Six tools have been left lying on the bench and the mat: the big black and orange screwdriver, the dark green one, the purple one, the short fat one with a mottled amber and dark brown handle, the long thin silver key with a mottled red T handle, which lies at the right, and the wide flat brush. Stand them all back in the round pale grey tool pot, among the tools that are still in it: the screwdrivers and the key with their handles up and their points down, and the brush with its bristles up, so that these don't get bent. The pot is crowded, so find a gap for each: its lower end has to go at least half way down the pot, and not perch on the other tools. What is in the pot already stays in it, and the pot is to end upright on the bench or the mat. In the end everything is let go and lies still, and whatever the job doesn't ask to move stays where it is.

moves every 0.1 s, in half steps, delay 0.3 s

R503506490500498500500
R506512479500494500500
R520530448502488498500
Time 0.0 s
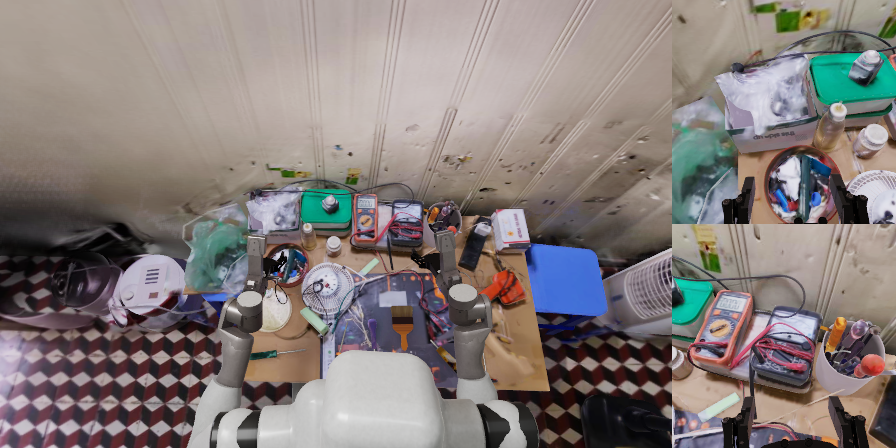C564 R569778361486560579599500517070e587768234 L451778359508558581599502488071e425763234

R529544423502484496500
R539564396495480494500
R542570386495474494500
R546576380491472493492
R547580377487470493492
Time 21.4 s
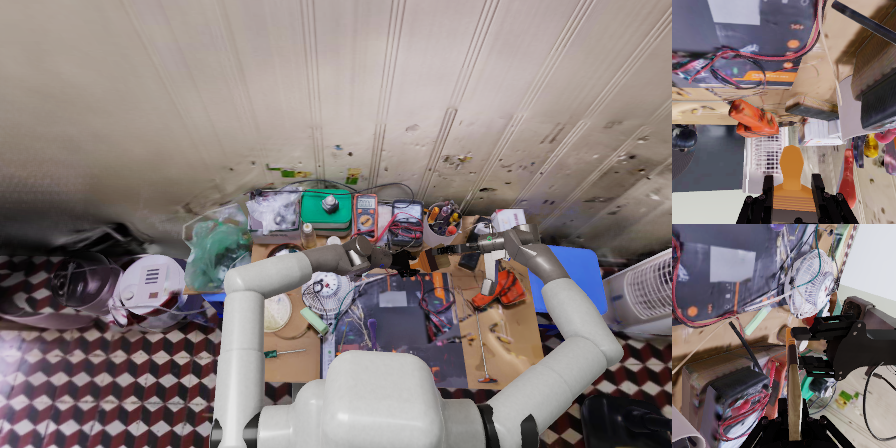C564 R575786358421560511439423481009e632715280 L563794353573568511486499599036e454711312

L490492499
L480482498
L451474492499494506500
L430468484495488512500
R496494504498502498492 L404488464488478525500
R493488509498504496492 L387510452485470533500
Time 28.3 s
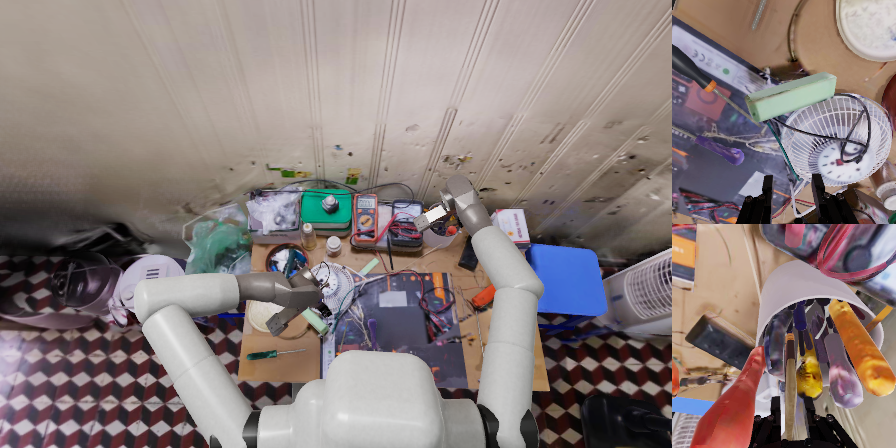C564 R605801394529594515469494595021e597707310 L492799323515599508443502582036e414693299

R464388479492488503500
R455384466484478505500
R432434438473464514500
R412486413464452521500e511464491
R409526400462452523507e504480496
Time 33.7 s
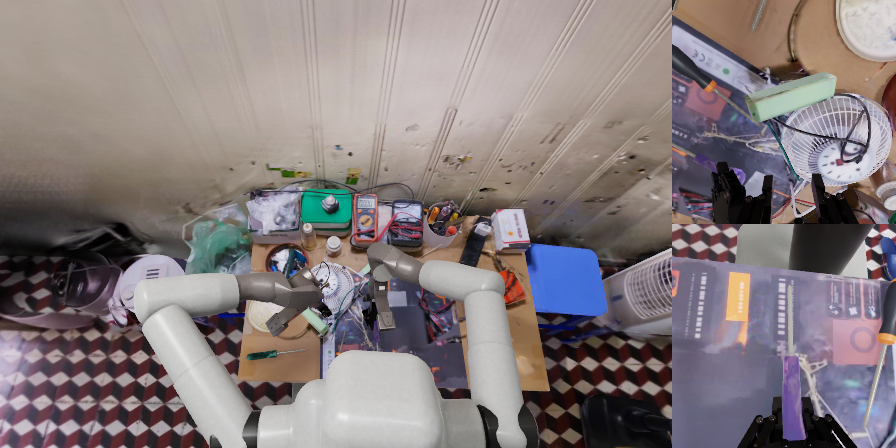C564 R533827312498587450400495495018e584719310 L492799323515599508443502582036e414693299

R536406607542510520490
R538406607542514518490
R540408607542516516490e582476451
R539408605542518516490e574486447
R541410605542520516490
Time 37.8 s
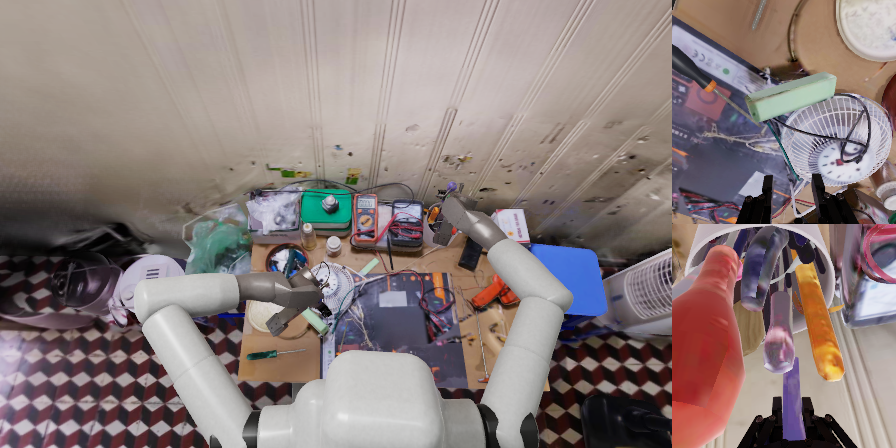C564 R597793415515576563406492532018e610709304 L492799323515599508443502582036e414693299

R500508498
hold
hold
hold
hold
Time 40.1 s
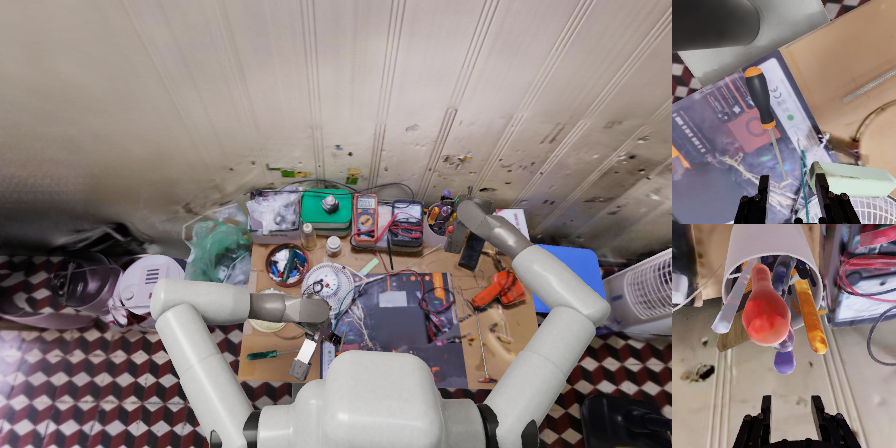C564 R595781402504581559402491519037e622701295 L495811298506599491410510542044e419704302

R502496498 L516540478487492513500
L505530490493496507500
L502522496
L498512496
L500504496e508496503
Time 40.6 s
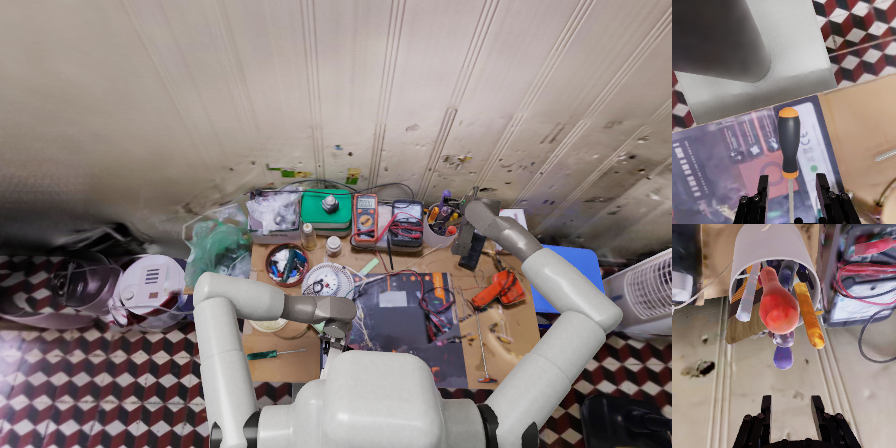C564 R595778400501581558402490516037e625699292 L500822288493596475404500527044e435714308

Le506494503
hold
hold
hold
L500524502
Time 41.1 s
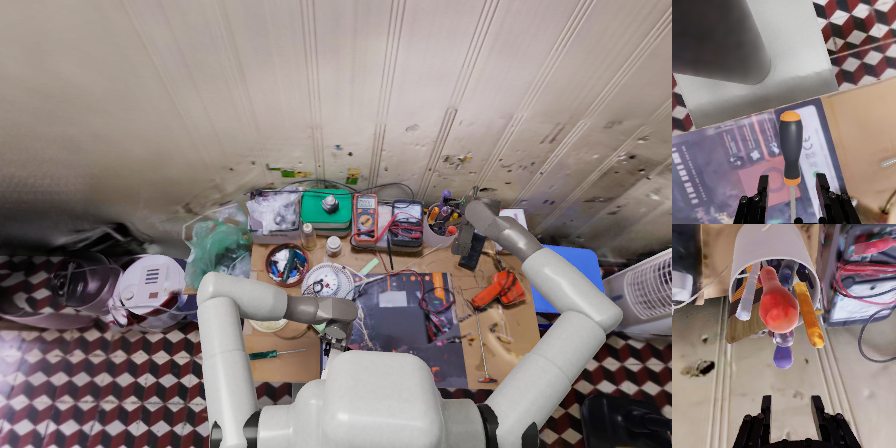C564 R595778400501581558402490515037e625699292 L501824288493596474404500527044e437715308

L498548504
L498550498
L497540494
L499536494
L499536494
L499526494498500500495
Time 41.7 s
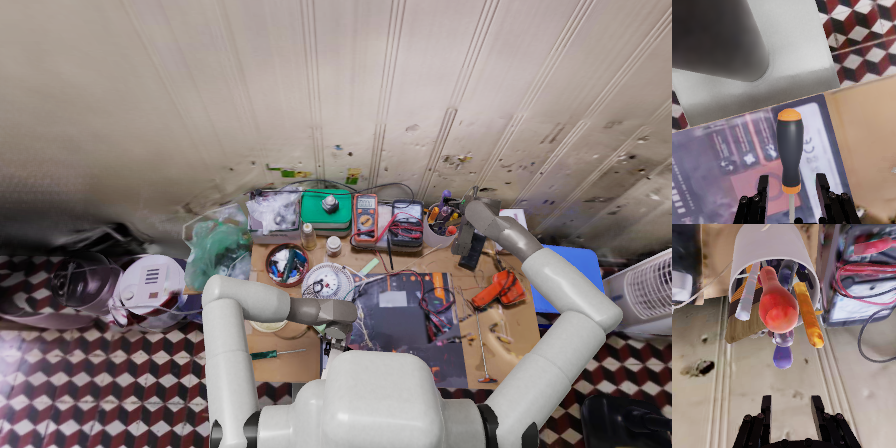C564 R595778400501581558402490515037e625699292 L500831289493596475404500527044e438718308

L499518494498500500495
L500508496500502500460
L500504496500502500460
L502500496500500500474
L502500496500500500477
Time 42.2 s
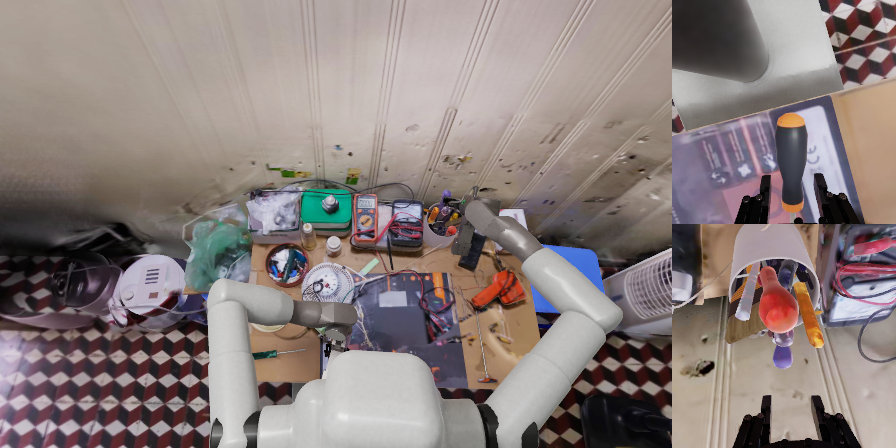C564 R595778400501581558402490515037e625699292 L500838289493596474404500527033e441723307

L502500496498500500477
L502500496498500500477
hold
hold
hold
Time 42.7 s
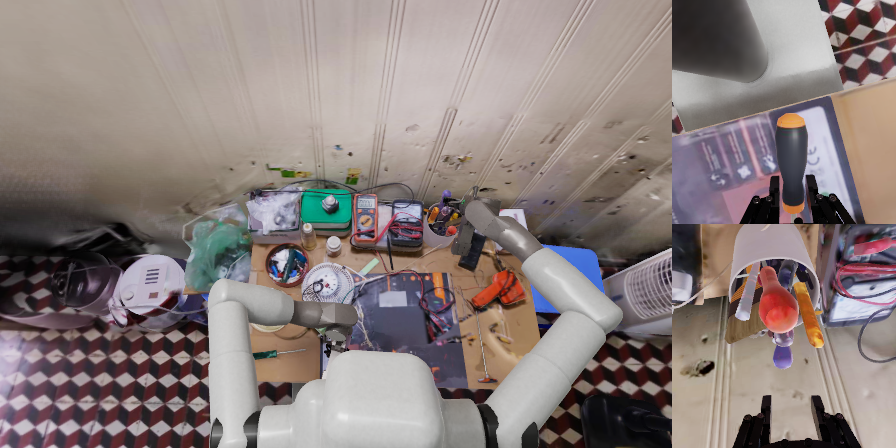C564 R595778400501581558402490515037e625699292 L500838289492596474404499527024e441723307

hold
L500484500
L500470500
L529452511491488487490
L558440521482476476490
L591438548473462466490
L614442564464452461490
L614444582463444465490
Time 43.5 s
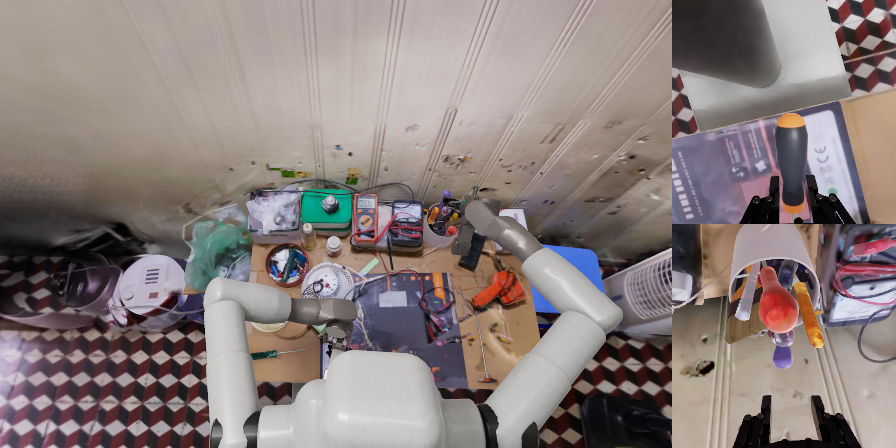C564 R595778400501581558402490515037e625699292 L503833287496595470403504524024e439721307

L604442587461442471490
R495496488498498504500 L593438598462438479490
R488494479497494510500 L584438605463436485490
R478482452496486522500 L570438614465434491490e513524493
R468470429497480530500 L561438617464434497490e511520493
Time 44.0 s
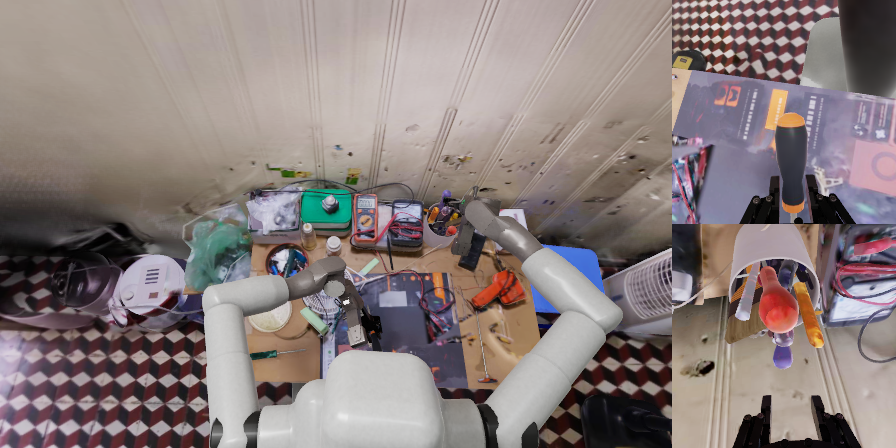C564 R595778399500582558402490515037e626699291 L532815304546573449411534469024e439725306

R462470409500482544510 L553440624464432501490
R455474396503486556510 L547442628466432505490
R458494393505494556509 L535450625473434508490
R461510399507500554500 L529454624477438510490
R462522415506502544500 L524466608483448508490
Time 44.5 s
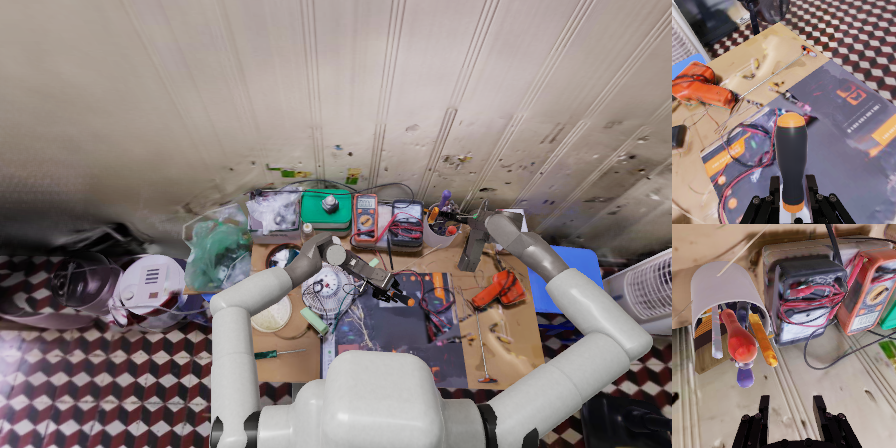C564 R586774385473580554406467502040e635698280 L548800330574556463445519419024e442729305

R470530428503502534500 L523476598489454507490
R470528458502500524500 L517490577493462507490
R476530480499500514500 L515494561496470504490e522510498
R482520498 L509498535498482502490e514512497
R488514503 L508498517498488500490
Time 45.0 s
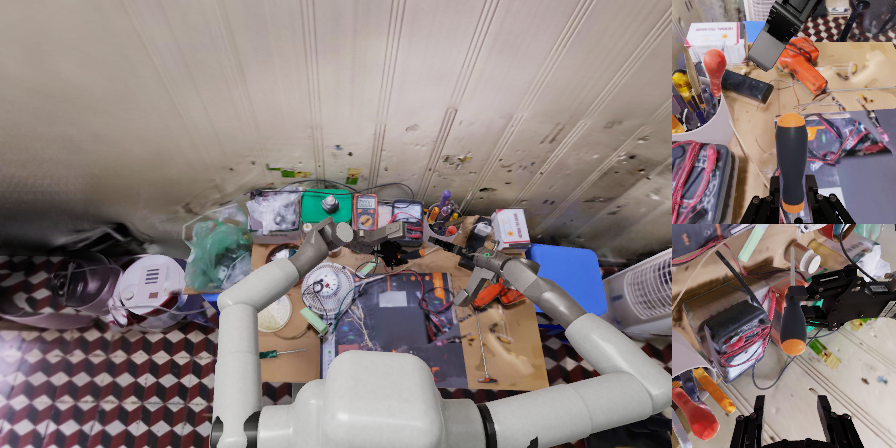C564 R574774362439555558431428496049e643702259 L556792360581558496498496400024e447727306

R496506504 L503500508
R500504502
R502504502
hold
hold
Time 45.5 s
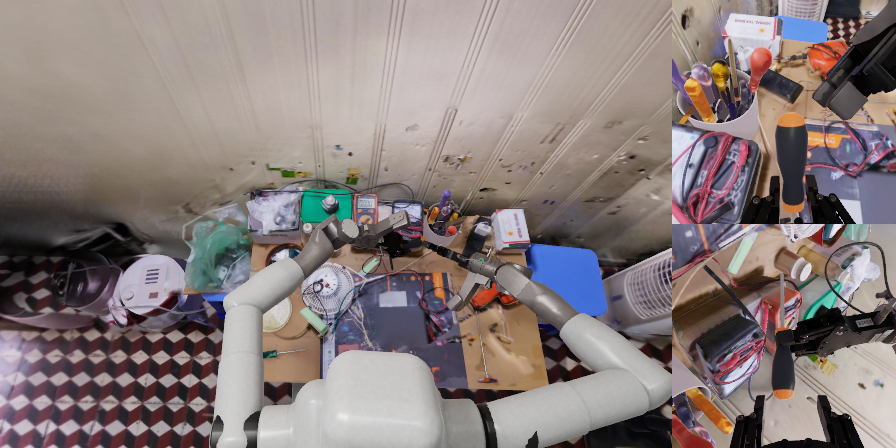C564 R570777361437552557434425496049e643703261 L557792367580560505511494401024e450728306

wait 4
R487514513
R474528528
R467536531
R467536531
R474526522500498500493
R481516514500498500493
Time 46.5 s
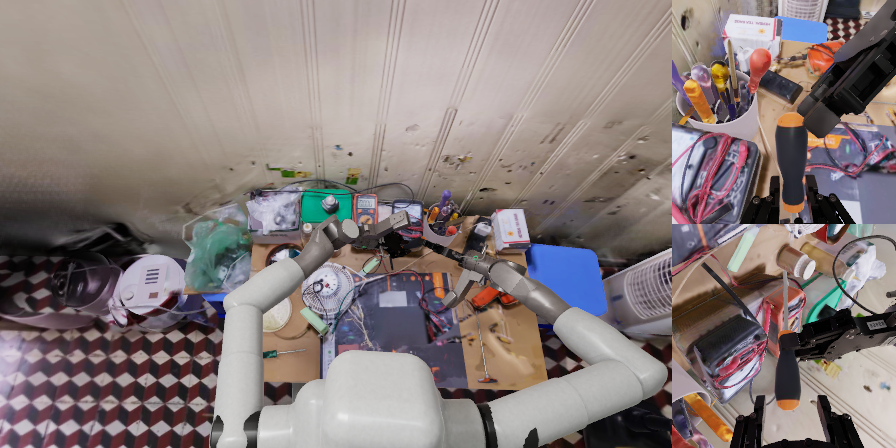C564 R568781366437552558434425496049e641704266 L558791367580560506511494401024e450728306

R493508507500500500460
R496502502500500500460
R500500500500500500469
R500500500500500500472
R500500500500500500472
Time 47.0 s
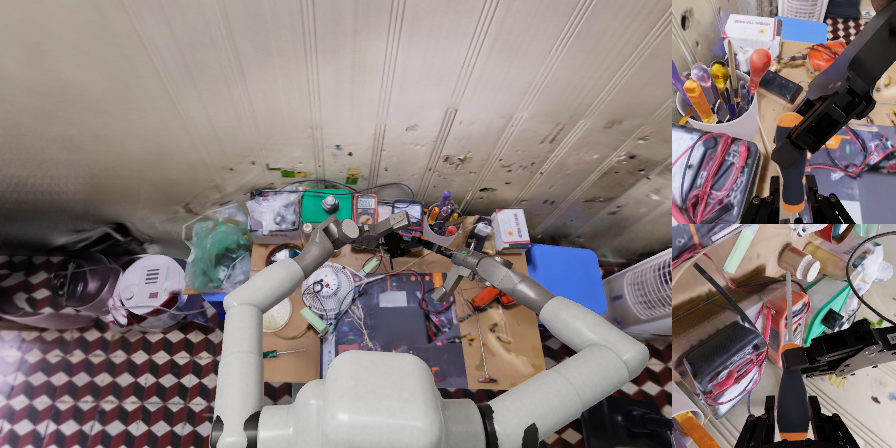C564 R563786370437552558434425496030e638707273 L558791367580560506511494401024e450728306

R500500500500500500472
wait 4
L500500500500500500518
L500500500500500500518
L500500500500500500515
hold
hold
hold
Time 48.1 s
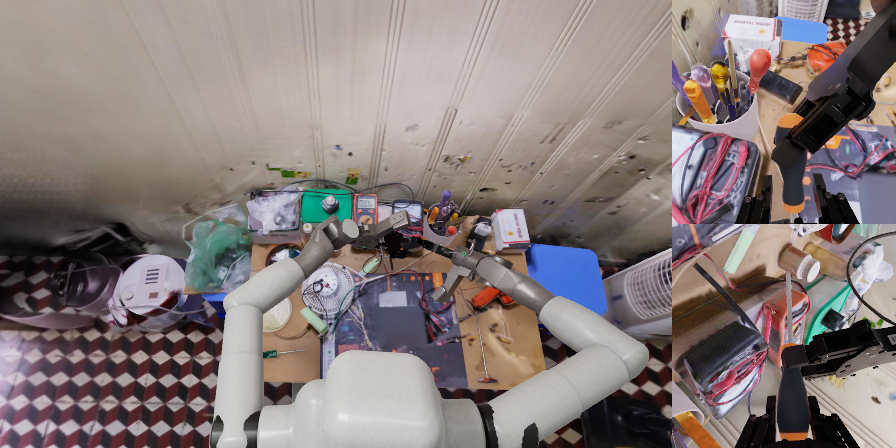C564 R563786370437552558434425496029e638707273 L558791367580560506511494401039e450728306

hold
L488492499
L476482498
L445478493500500502500
L422476481498502504500
R508492501498498498490 L400500457497504510500
R516484505498498496490 L390522435497506514500
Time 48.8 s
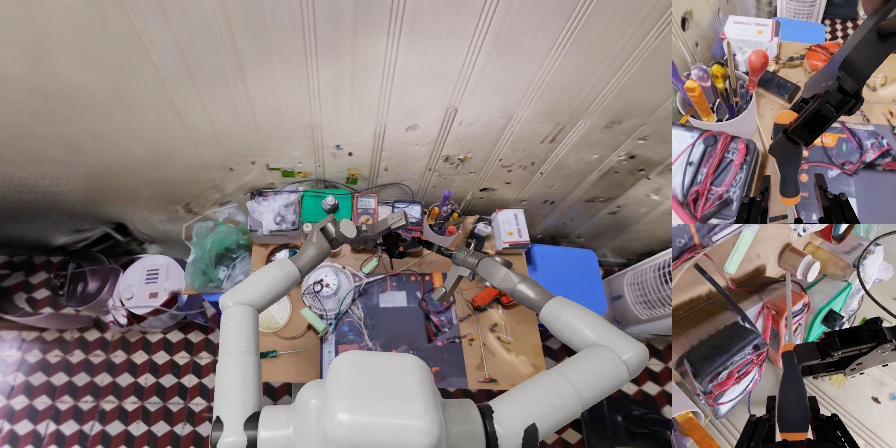C564 R563786370437552558434425496029e638707273 L555789365580560505511494401041e445727305

R538454523497498490490 L385538424495508516500
R551432534497496486490 L385538422495508516500
R554404564504498480490 L385536420496508520500
R551398576508498473490 L385534420496508520500e423488447
R534396591513498467490 L393528425496508520500e431488446
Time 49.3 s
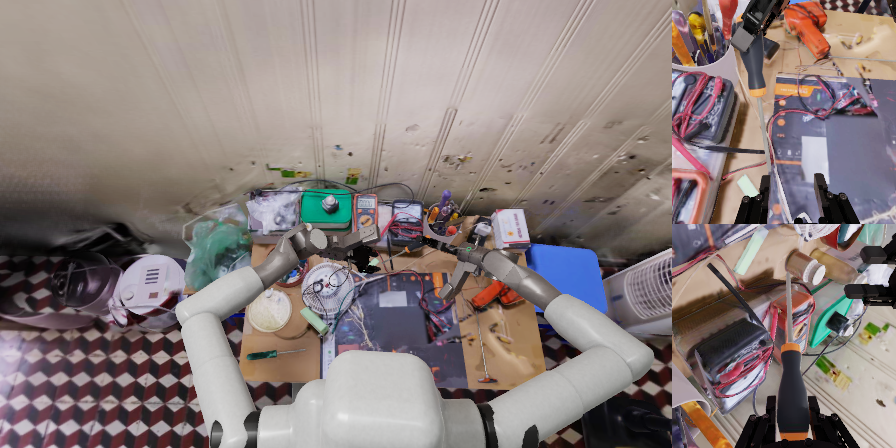C564 R568782371438558553430428497029e638704273 L529792352574568500507492401041e423724299

R527402600518498458490 L399528429496504520500
R512414609520498452490 L414524437498504518500
R508424616521502446490 L423522445497504516500
R504454610515502444490e431482584 L440516457497502514500
R505478600509502443490e417490586 L451514466497500512500
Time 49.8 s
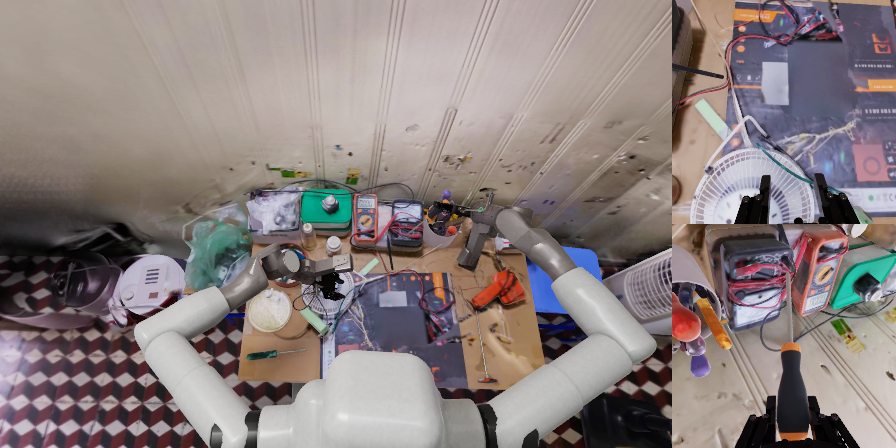C564 R579761391459571557411454492029e634697281 L503799334560580494502491400041e405719287

R514520569498502456490 L468508477499500508500
R522544542487502467490 L479506486
R525554516488504479490 L489504493
R510546503495502492490 L494502499
R508536497
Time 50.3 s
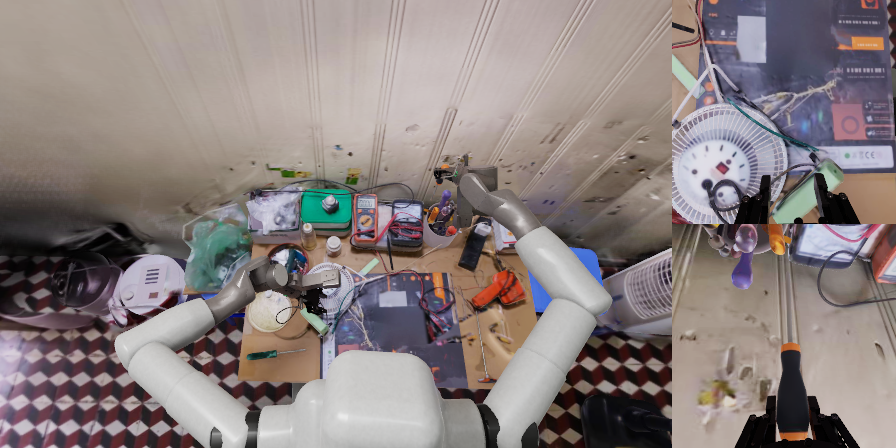C564 R584756414494578563400500491029e617692299 L491803325552585492502489401041e399716281

R504524498 L496502500
R500510500 L496502500
R500506500 L496502500
hold
hold
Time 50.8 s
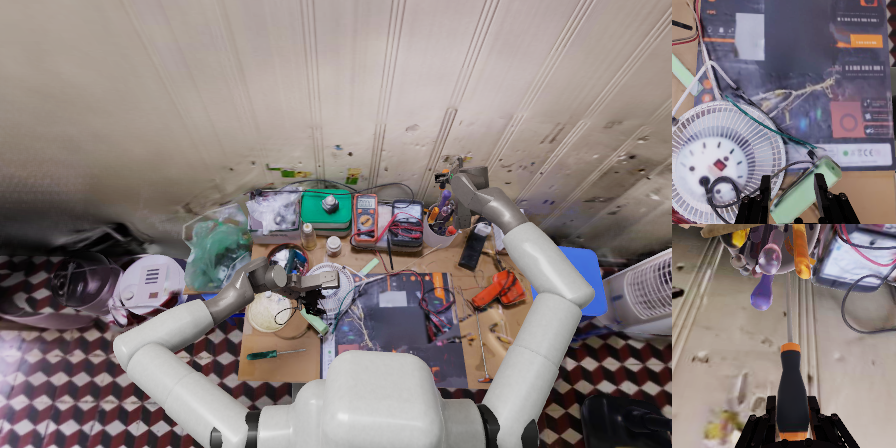C564 R586765415500580560400505493029e612695303 L490803324551585492502489401041e399716280

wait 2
R500508502502500500507
R500516504
R500522504502500500500
R503520506
R502528502
R502534498
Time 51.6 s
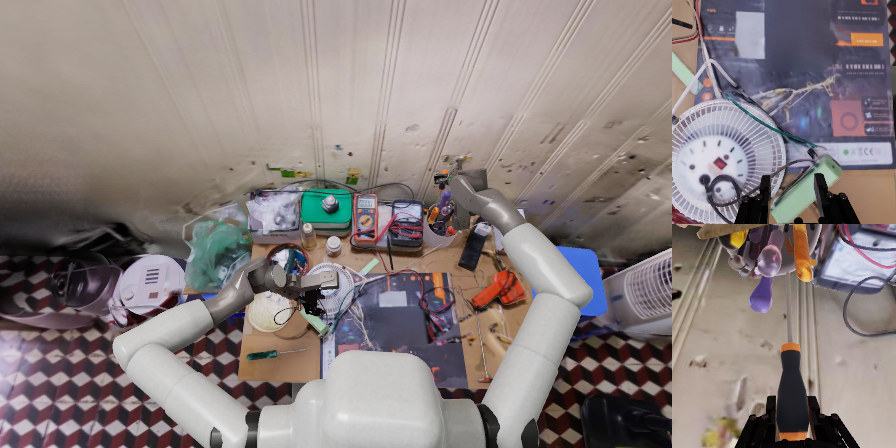C564 R587767416500579561400506493029e612696303 L489803324551585492502489401041e398716280

R503548494
R503556494
R505562492500500500490
R503562492
R505562490
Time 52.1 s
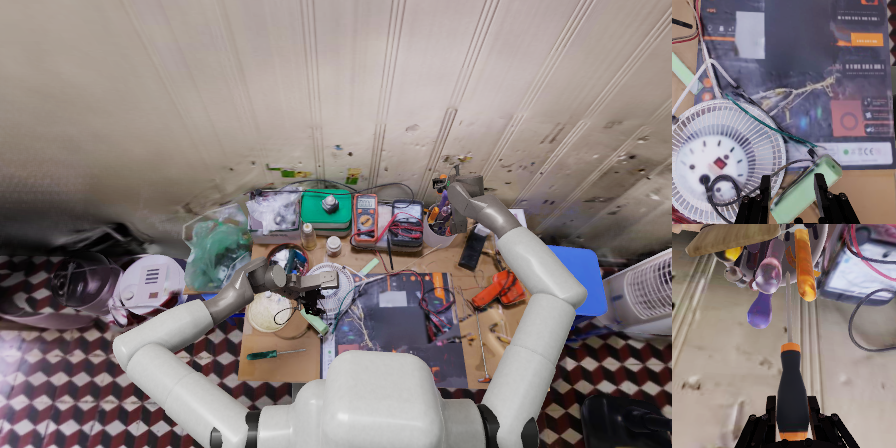C564 R587774417500579562400506493029e611699303 L489803324551585492502489401041e398716280

R505562492
R503552494
R503542494
R502522496
R502508498
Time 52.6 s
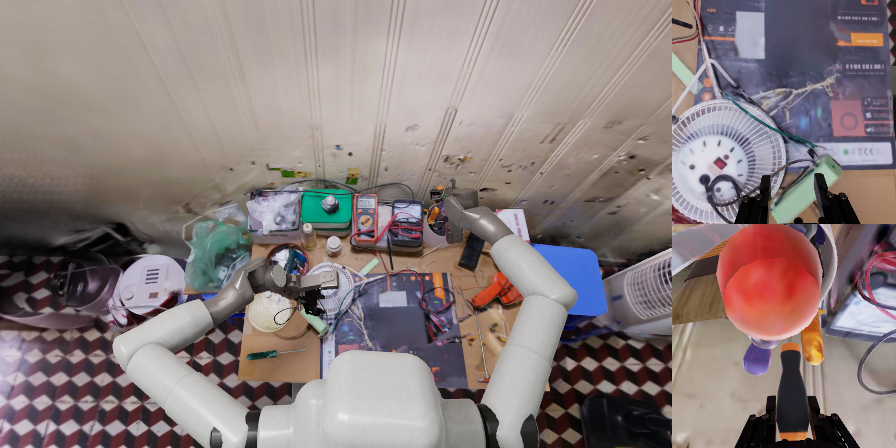C564 R588790415500579562400505493029e610706304 L489803324551585492502489401041e398716280

hold
hold
R500500500500500500514
R500500500500500500513
R500500500500500500509
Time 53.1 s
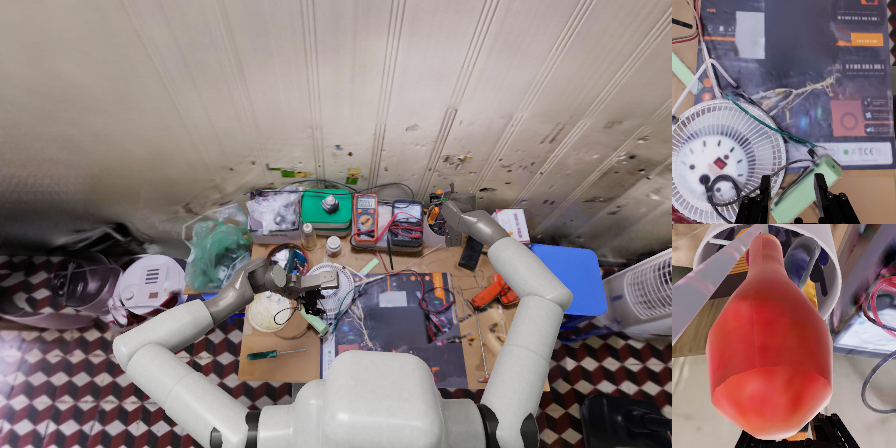C564 R588794414500579561400506493029e609708304 L489803324551585492502489401041e398716280

hold
hold
hold
hold
R498488498 L487506491500502504500
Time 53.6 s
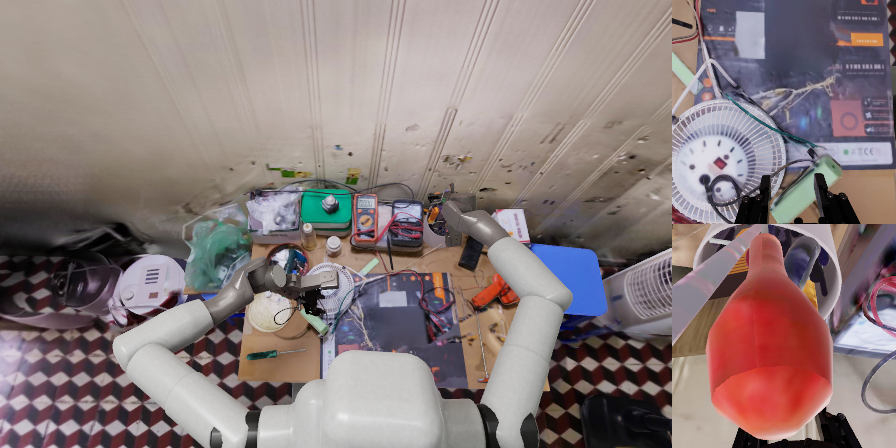C564 R588794414500579561400506493040e610707304 L489803324551585492502489401041e398715279

R498474496 L474510482501502508500
R497446492 L446524461501502512500
R497426488 L423536447503502516500
R477432462 L401550428504498522500
R458450435498498502500 L396556415504498524500
R454464430498498502500 L396548411504494526500
R463464441 L400538412504490526500
